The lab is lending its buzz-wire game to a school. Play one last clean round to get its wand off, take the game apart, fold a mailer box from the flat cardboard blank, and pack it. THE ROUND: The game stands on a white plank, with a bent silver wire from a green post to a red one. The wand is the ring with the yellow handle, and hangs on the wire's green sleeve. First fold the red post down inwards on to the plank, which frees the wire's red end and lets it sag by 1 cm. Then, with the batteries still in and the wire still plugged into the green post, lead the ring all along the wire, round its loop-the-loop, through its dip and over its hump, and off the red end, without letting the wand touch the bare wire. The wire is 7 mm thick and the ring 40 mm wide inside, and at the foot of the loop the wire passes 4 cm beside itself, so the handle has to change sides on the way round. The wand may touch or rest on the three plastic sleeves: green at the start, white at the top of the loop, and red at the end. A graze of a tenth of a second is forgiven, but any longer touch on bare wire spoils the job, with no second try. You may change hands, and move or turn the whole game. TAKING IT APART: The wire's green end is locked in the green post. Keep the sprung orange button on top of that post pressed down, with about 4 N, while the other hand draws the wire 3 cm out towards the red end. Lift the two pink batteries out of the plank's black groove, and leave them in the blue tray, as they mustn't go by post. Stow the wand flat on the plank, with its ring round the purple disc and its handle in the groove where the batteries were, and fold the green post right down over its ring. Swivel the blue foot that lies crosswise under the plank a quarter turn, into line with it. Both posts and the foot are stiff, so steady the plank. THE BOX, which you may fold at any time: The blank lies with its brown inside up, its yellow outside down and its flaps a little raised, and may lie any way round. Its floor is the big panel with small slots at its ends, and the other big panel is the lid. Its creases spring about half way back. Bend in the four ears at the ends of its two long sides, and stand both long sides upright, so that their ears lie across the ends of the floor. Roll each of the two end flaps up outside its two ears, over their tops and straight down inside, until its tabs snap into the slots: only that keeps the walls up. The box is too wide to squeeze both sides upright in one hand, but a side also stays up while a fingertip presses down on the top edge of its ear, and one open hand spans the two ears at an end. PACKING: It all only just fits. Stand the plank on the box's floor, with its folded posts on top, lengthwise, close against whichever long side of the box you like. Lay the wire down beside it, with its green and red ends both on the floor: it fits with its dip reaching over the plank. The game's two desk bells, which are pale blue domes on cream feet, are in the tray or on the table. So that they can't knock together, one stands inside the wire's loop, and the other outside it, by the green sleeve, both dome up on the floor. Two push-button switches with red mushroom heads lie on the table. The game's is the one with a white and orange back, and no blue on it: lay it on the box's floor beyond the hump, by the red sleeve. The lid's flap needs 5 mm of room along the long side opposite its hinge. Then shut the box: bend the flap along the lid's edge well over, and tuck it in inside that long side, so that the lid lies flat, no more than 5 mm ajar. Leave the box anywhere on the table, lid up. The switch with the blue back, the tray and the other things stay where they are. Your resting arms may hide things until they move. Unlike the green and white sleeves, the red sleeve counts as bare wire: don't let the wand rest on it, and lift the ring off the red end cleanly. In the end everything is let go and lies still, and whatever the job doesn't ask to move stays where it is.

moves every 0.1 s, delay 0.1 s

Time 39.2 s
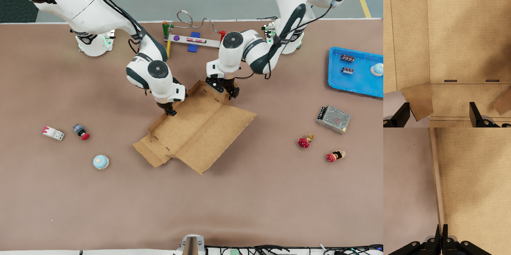C569 R468751364500600500566500425004e392614422 L537746388502600496428504569085e605599439

R499515500500504500497 L480507520505500500500
R499515500500504500497 L480508520505500500500
R499515500500504500497 L480509520505500500500
R499515500500504500497 L481510519505500500500
R499515500500504500497 L481510518505499500500
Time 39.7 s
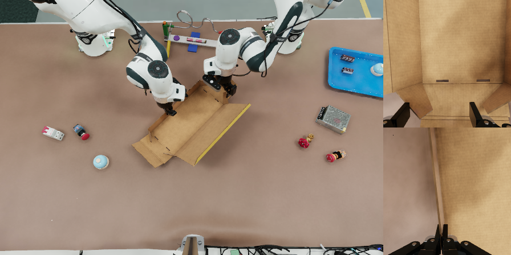C569 R468751364500600500566500425004e392614422 L533746391501600495428504570085e604599440

R499515500500504500497 L483509517505499501500
R499515500500504500497 L484508516505499501500
R499515500500504500497 L486509513505499501500
R499515500500504500497 L488509512505499501500
R499515500500504500497 L489509511505499500500
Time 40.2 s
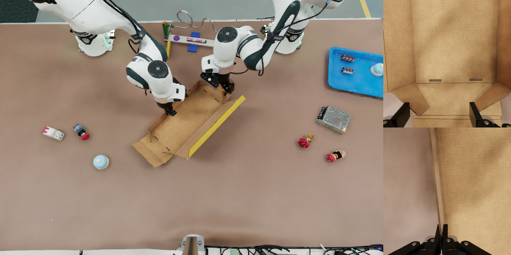C569 R468751364500600500566500425004e392614422 L532746393501600495428504570085e603599440

R499515500500504500497 L489509510505499500500
R499515500500504500497 L489509510505499500500
R499515500500504500497 L490509510504499500500
R499515500500504500497 L492508507504500500500
R499515500500504500497 L496506503
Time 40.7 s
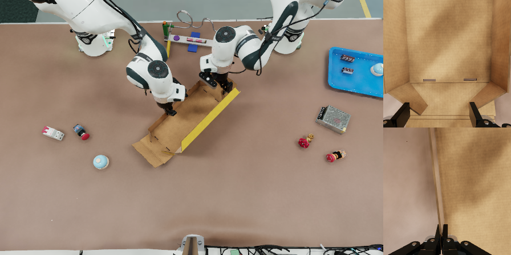C569 R468751364500600500566500425004e392614422 L529747396501600498428502570085e603600439

R499515500500504500497 L499505500
R499515500500504500497 L501503497
R499515500500504500497 L502503497
R499515500500504500497 L502503497
R499515500500504500497 L500505499
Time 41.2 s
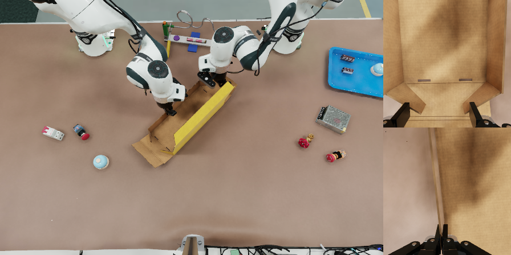C569 R468751364500600500566500425004e392614422 L528747397501600499428501570085e602600439

R499515500500504500497 L499506500501499500500
R499515500500504500497 L497508502
R499515500500504500497 L496509503
R499515500500504500497 L497509505
R499515500500504500497 L498508506
R499515500500504500497 L499508505
R499515500500504500497 L500508504
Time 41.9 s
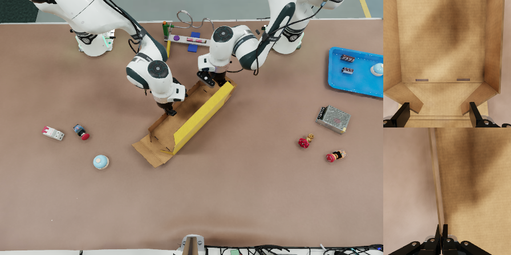C569 R468751364500600500566500425004e392614422 L527747398501600499428501569085e602600439

R499515500500504500497 L500508503
R499515500500504500497 L501508503
R499515500500504500497 L501508503
R499515500500504500497 L501508503
R499515500500504500497 L501508503
R499515500500504500497 L501508503
R497509502501504500532 L501508503
R495503504502504500532 L501508502
R497501502501504500532 L501508502
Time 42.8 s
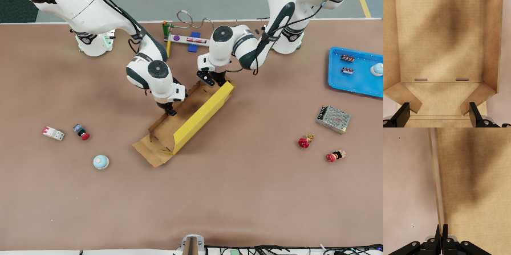C569 R467752365499600501566501425018e392614422 L527747398501600499428501569085e601600439

R502498500500503499518 L501508502
R504497499500503499505 L501508502
R504497499500503499500 L501507502
R502495500500503499500 L501508502
R500493501501503499500 L501508502
R501470500500503499500 L501508502
R502447499500503499500 L501508502
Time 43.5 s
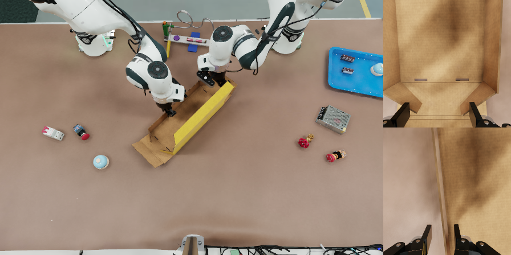C569 R466752365498600501566502425036e392613423 L527747398501600499428501569085e601600439

R499437492501510498511 L501508502
R495436485503516497511 L501508502
R485457470506527495510 L501508502
R479479457508536493500 L501508502
R475496445510543493500 L501507502
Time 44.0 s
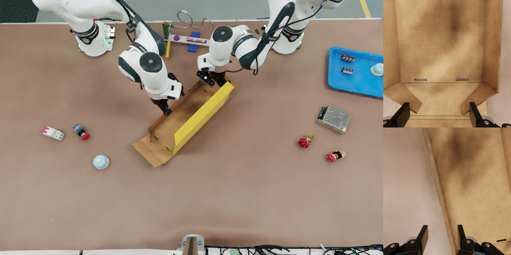C569 R463734359500600503553503415047e388608427 L527747398501600499428501569085e601600439

R473505438511546493500 L501507502
R477508436512546494500 L501507502
R480508435513546494500 L501507502
R482507434514546495500 L501508502
R483505433514546496500 L501507502
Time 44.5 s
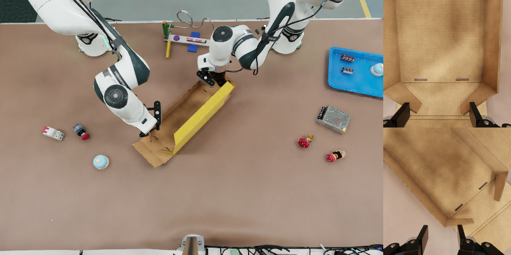C569 R448733339509599513501513401046e384613419 L527747398501600499428501569085e601600439

R483505431515546497500 L501508502
R483505430515545498500e495556453 L501508502
R482504431515543499500e496564452 L501507502
R481504431515541500500 L501507502
R492504449511529499500 L501507502
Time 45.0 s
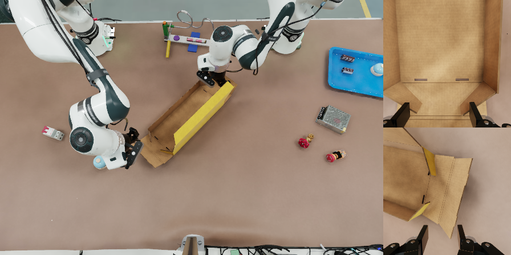C569 R434733315518596524445530422046e381628405 L527747398501600499428501569085e601600439

R503505465506517498500 L501508502
R513505481502508497500 L501508502
R517502491501505497500 L501507502
R516499495500504498500 L501507502
R514498496500503498500 L501508502
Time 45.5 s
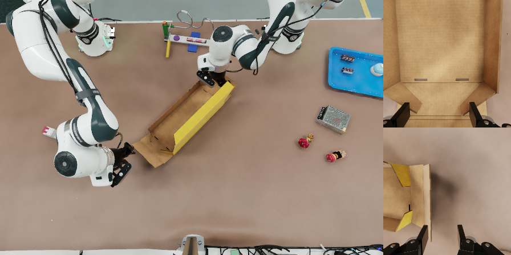C569 R432734307522594526436534431046e380639398 L527747398501600499428501569085e601600439

R509499496 L501507502
R504502497 L501507502
R500504497 L501507502
R498503498 L501507502
R499502499 L501508502
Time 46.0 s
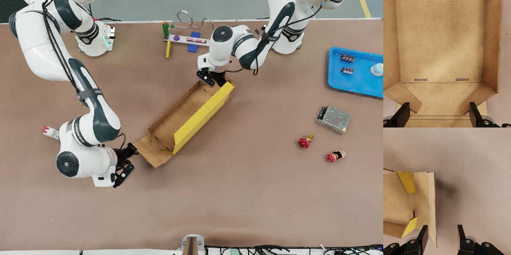C569 R435734306523594525435534432046e381640398 L527747398501600499428501569085e601600439

L501508502
L501507502
L501508502
L501507502
L501507502
L501508502
L501507502
L501508502
L501507502
L501507502
L501507502
L501507502
L501507502
L501507502
R498513498 L501507502
R498524496499499500500 L501507502
R498526495 L501507502
R497532493 L501507502
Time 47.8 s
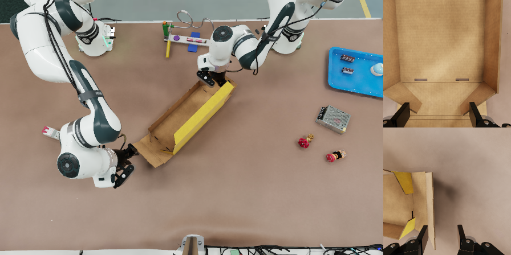C569 R435737306523594526435535433046e381642397 L527747398501600499428501569085e601600439

R497533492 L501507502
R497531492 L501507502
R498525492 L501507502
R498521493 L501507502
R498517493 L501508502
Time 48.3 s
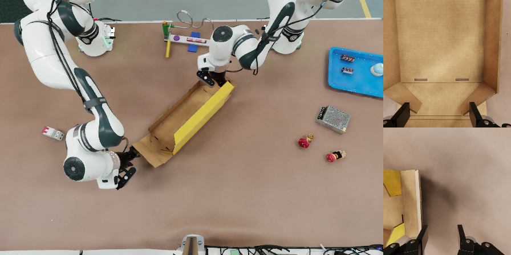C569 R434746307523594527435535433046e382645396 L527747398501600499428501569085e601600439

R498516494 L501508502
R498516495498500500500 L501507502
R498517495 L501507502
R497518496 L501507502
R498516496 L501507502
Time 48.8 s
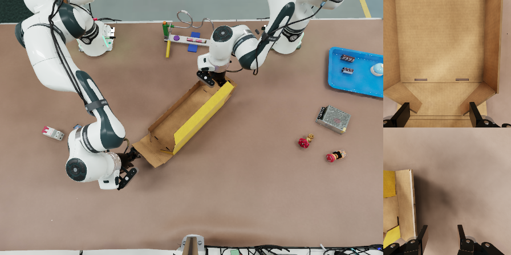C569 R434749306523594526435535433046e382647395 L527747398501600499428501569085e601600439

R498513496 L501507502
R498510496 L501508502
R498508496 L501507502
R498507496 L501507502
R498507497 L501507502
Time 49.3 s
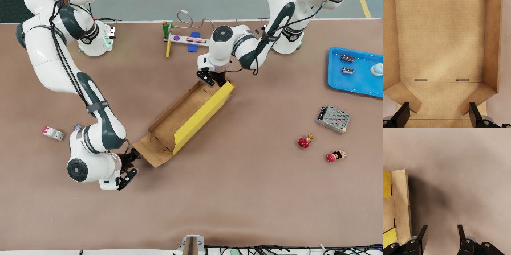C569 R434751306523594526434535433046e382648395 L527747398501600499428501569085e601600439

R499505498 L501507502
R499503499 L501507502
L501507502
L501507502
L501507502
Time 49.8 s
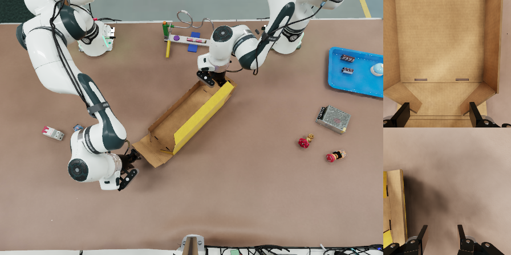C569 R434752305523594525435534432046e381648395 L527747398501600499428501569085e601600439

L501507502
R506499506503500498500 L501507502
R513498513505500495500 L501507502
R519496518509500492500 L501507502
R524495523511500489500 L501507502
R525492524514500485500 L501507502
R526489524516501483500 L501507502
R526487525517501483500 L501507502
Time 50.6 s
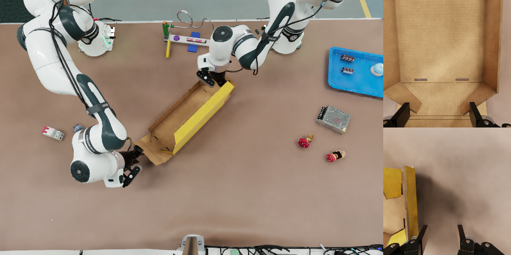C569 R440751313532588535439547436046e381650394 L527747398501600499428501569085e601600439

R526487525517501484500 L501507502
R528487522513502486500 L501507502
R531487519509502488500 L501507502
R531488520507502491500 L501507502
R531488524506501494500 L502507502
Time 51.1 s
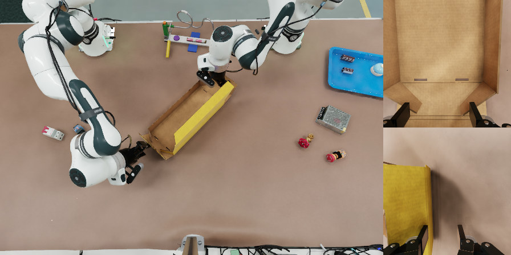C569 R447749320543578545446563444046e379653393 L527747398501600499428501569085e601600439

R530489527505501495500 L502507502
R529490528504501497500 L502508502
R525491527503502499500 L502508502
R523492527503502500500 L502508502
R518495525501502503500 L502508502
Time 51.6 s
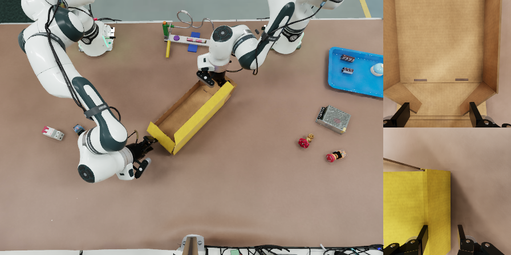C569 R455748327545575548449566445046e380650394 L527747398500600499428501569085e601600439

R514497525499501505500 L502508502
R514498526496501507494 L502508502
R515500527494501510494 L502508502
R512503524490501514494 L502508502
R506505520486501518500 L502508502
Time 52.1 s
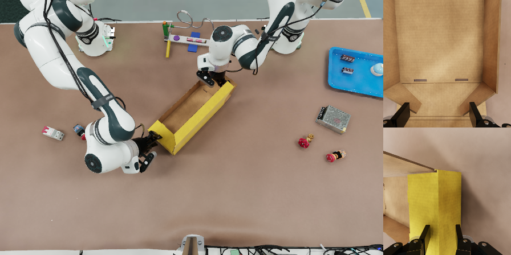C569 R460747330542581542445559441040e383641398 L527747398500600499428501569085e601600439

R499505514483500521500 L502508501
R495503511481501522500 L502508501
R492503507480501522500 L502507501
R490504506480501521500 L502508501
R489506504481501520500 L502508501
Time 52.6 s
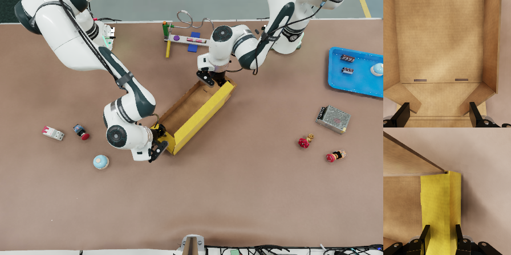C569 R462750332523595523435533431040e390632405 L527747398500600499428501569085e601600439

R488507503483502518500 L502507501
R489505503488502513500 L502508501
R489504501491502510500 L502508501
R489504499493502508500 L502508501
R488504498494502508500 L502508501
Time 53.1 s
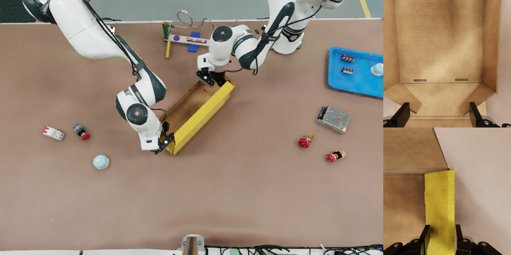C569 R461753332506600505432508427040e397627412 L527747398500600499428501569085e601600439

R489505498495502507500 L502507501
R491503499496502506500 L502508502
R493501500497502504500 L502508501
R494500501498502503500 L502508501
R494500501498502503500 L502508501
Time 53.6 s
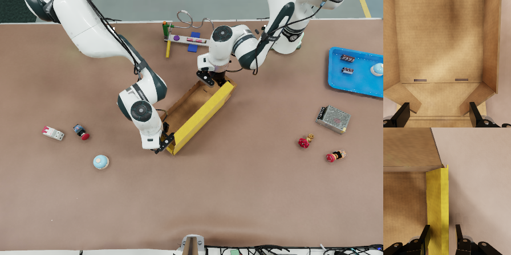C569 R459755331502600502432503427040e398627413 L527747398500600499428501569085e601600439

R495500501498502503500 L502508501
R495499501498502503500 L502508501
R496499502 L502508501
R497498502 L502508501
R497498502 L502508501
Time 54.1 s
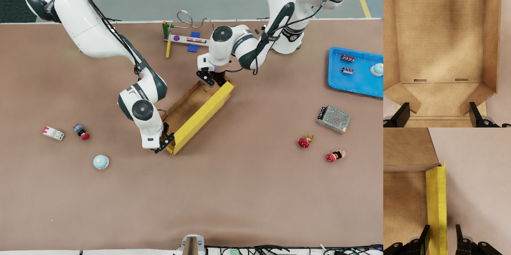C569 R458755331500600500431500428040e399627413 L527747398500600499428501569085e601600439

R498498501 L502508501
R498498500 L502508501
L502508501
L502507501
L502507501
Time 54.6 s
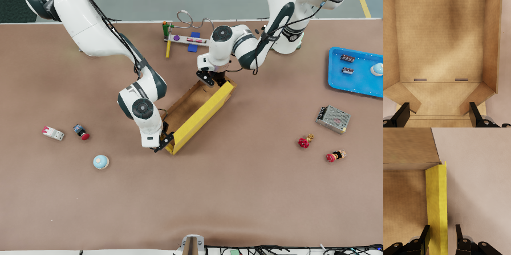C569 R458755331500600500430500428040e399626414 L527747398500600499428501569085e601600439

L502507501
L502507501
R501500499500500500460 L502507501
R501500499500500500460 L502507501
R501500499500500500462 L502507501
R501500499500500500478 L502507501
R502500501501500499491 L502507501
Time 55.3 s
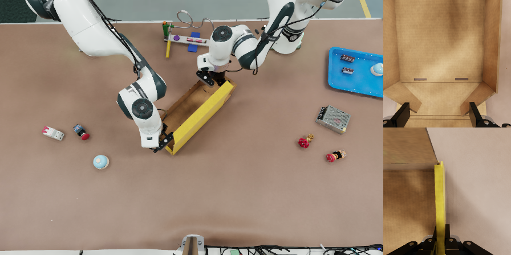C569 R457754331499600500430499428010e399626414 L527747398501600499428501569085e601600439

R503500501501500499491 L502507501
R503500501501500499491 L502507501
R503500501 L502507501
R503500501 L502507501
R503500501 L502507501
R503500501 L502507501
R503500501 L502507501
R503500501 L502507501
R503500501 L502507501
R503500501 L502507501
R503500501 L502507501
R503500501 L502507501
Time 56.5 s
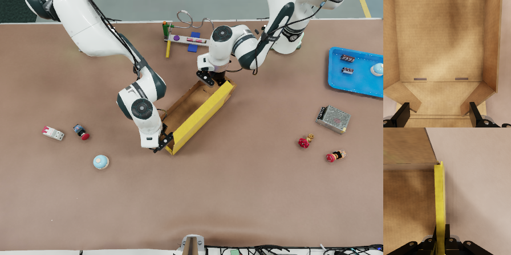C569 R457754331500600500430500428010e398626414 L527747398501600499428501569085e601600439

R503500501 L502507501
R502501501 L503507501
R502501501 L503507501
R502502501 L503507500
R502502501 L503507500
R502502501 L503507500
R502502501 L503507500
R502502501 L503507500
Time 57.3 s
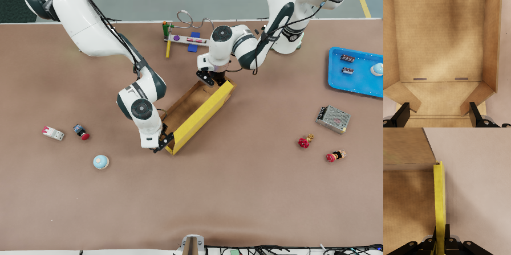C569 R457754331500600500430500428010e398626413 L527747399501600499428501569085e601600439

R501502501 L503507500
R501501501 L503507500
R501501501 L503507500
R501500502 L503507500
R501500502 L503507500
L503482499
L503456498
L502436498
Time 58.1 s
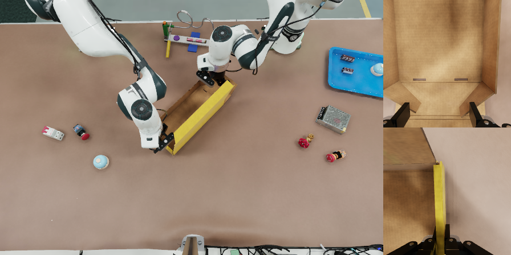C569 R459755332501600502431502428010e398626413 L526746400500600501426500568085e602599441

R495499496 L503419494
R493497494 L506432492496502499500
R493495495498502501491 L509453493496502499500
R488495503498507501491 L510476494497502500500
R484495512499512500491 L509490494
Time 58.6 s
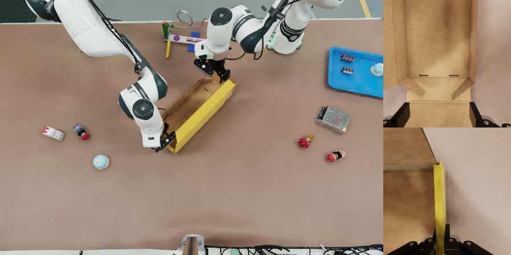C569 R459755332501600502430502429010e398626414 L524727400501600500426501568085e607595451

R479494519499516500491 L511495493
R474493525498517501491 L512493491499500501500
R470493529498518501491 L531496482499487506461
R470492531498518501491 L549499475500474510461
R473492534498518501491 L567502467500465514461
